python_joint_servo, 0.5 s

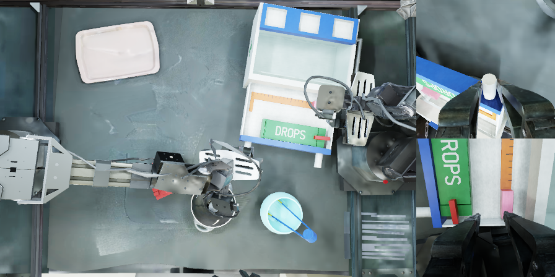R joints -42 -40 55 9 63 -35, 101 -312 136, 4 25 -97, 99 -16 0, 27. L joints -5 31 -6 31 37 68, 15 -119 79, 25 -52 -82, 15 85 -50, 13. Camera 1 -1 861, 6 -3 -100, 0 -100 3
right.servo_j([-0.739, -0.705, 0.958, 0.160, 1.092, -0.614])
right.gripper.move(0.027)
left.servo_j([-0.094, 0.550, -0.098, 0.538, 0.640, 1.193])
left.gripper.move(0.013)

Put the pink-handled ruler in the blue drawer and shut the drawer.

right.servo_j([-0.744, -0.694, 0.952, 0.162, 1.092, -0.619])
left.servo_j([0.077, 0.600, -0.167, 0.427, 0.590, 1.413])
left.gripper.move(0.000)
